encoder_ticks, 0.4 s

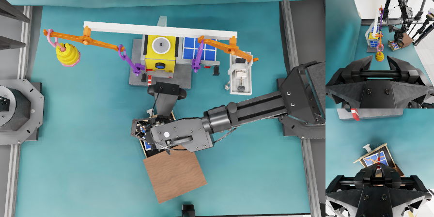R joints 12 29 -8 -10 71 115, -71 -2 68, 17 0 -98, -15 -99 -2, 7. L joints 90 -46 43 120 -95 -92, 114 290 308, -6 -86 -51, -100 6 2, 49. Camera -150 0 778, 20 -1 -98, -2 -100 0
2182,2379,1959,1934,2857,3356,7,3071,1529,2532,3415,963,1004,49

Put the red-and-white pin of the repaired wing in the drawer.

2181,2388,1972,1931,2852,3362,0,3071,1529,2532,3415,963,1004,50
